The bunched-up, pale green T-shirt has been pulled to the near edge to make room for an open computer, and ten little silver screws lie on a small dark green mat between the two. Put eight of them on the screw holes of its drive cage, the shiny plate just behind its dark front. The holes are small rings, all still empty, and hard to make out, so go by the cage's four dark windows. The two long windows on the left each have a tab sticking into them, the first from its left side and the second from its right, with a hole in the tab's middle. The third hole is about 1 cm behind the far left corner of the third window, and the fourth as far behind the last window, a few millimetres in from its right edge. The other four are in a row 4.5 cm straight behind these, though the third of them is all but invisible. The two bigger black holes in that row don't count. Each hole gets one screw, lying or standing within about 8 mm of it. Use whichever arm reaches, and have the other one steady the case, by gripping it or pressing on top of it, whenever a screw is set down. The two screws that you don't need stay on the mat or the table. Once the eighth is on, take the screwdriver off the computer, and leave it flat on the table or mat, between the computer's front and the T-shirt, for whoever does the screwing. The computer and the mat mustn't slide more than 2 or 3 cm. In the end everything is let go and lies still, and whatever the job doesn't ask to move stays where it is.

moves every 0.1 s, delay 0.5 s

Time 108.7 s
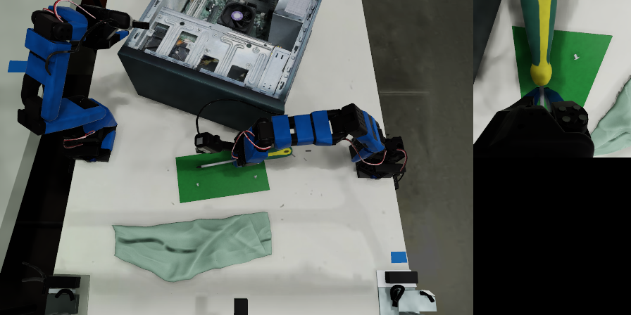C570 R508665306469595496476496597005 L456616363539567563486572432016

hold
hold
R500504499
R500508498
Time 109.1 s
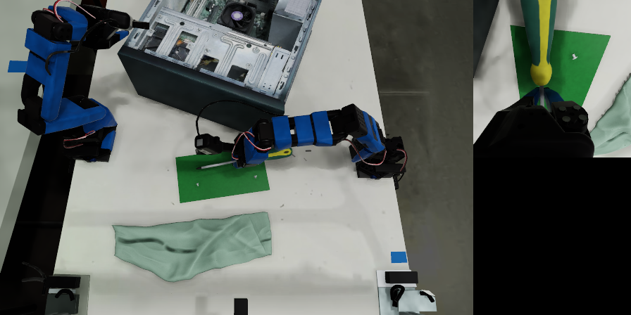C570 R508665305469595496476496597005 L456616363539567563486572432016

R501510499
R501509500
R500506500
R501505500
R501503500500500499521
R501502500500500499521
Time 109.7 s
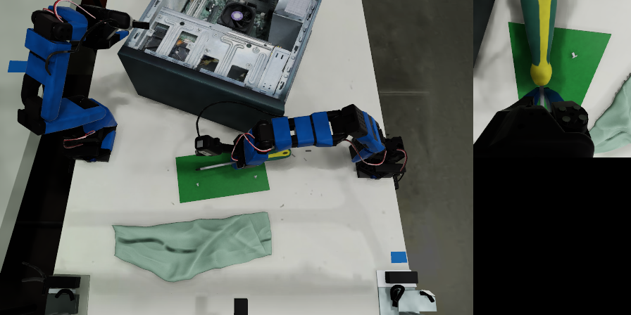C570 R508665305468594495475496597005 L456616363539567563486572432016

R500501500500500499516
R501502500
hold
hold
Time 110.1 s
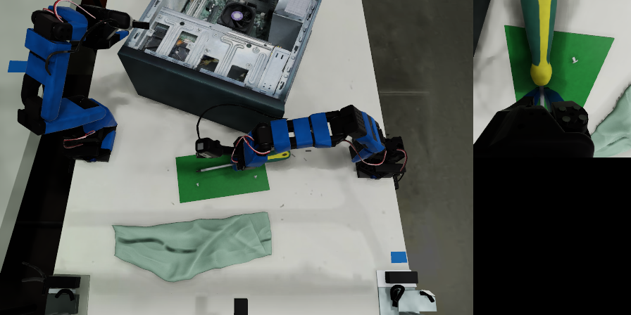C570 R508668305468595495475496597006 L456616363539567563486572432016

hold
R501496501
R501491501
R504480499500499502500
